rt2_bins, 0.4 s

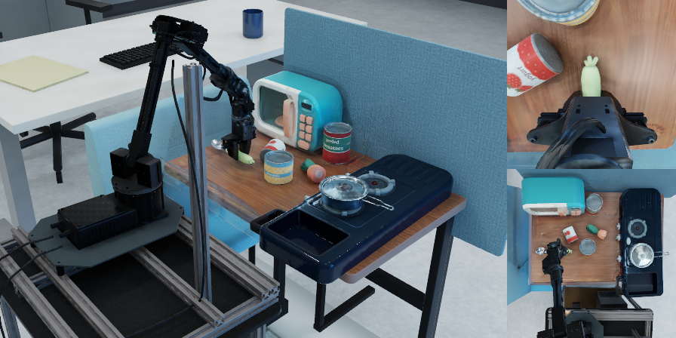R 329 108 28, 0 1 -100, -100 -1 0, 22. Camera -464 -926 693, 55 68 -48, 78 -63 0

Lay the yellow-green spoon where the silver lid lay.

0 108 101 151 128 128 143 255
